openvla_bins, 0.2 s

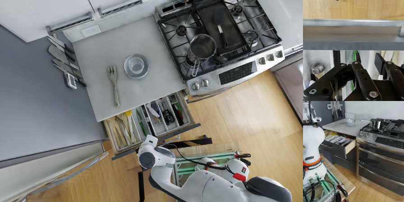R -36 291 989, -3 8 100, -93 37 -6, 30. Camera 1017, -1 -18 -98

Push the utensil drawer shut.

137 154 129 131 127 128 88
